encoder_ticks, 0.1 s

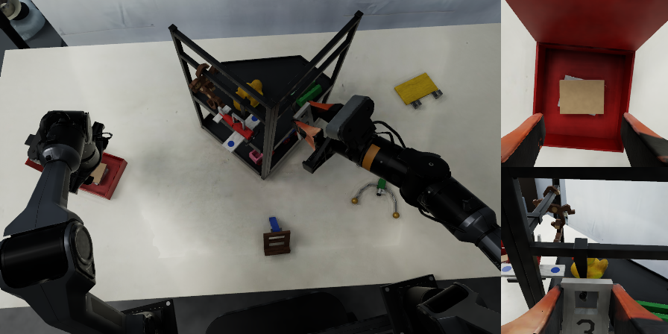R joints 17 80 -49 -77 -21 69, 351 -58 294, 68 66 -32, 70 -71 -1, 40. L joints 5 110 -76 16 59 -71, 370 417 79, 8 24 -97, 95 -32 0, 65. Camera 73 59 874, 31 -2 -95, -8 -100 -1
2247,2957,1495,1171,1814,2833,40,2106,3300,1180,2234,2721,1240,65

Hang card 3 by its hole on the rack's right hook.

2258,2969,1499,1266,1817,2741,33,2106,3300,1180,2234,2721,1240,65
